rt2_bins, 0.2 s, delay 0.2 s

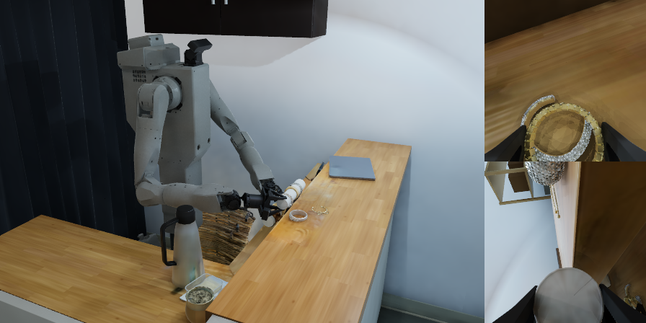R 636 -315 210, 87 48 -14, -18 3 -98, 49. L 657 -5 25, 91 -24 -35, -33 -92 -22, 61. Base. Head 0 40. Camera 1034 -1834 960, -33 88 -34, 94 35 0

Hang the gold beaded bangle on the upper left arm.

0 128 128 128 128 128 128 129 121 125 137 128 128 126 94 128 128 128 128 128
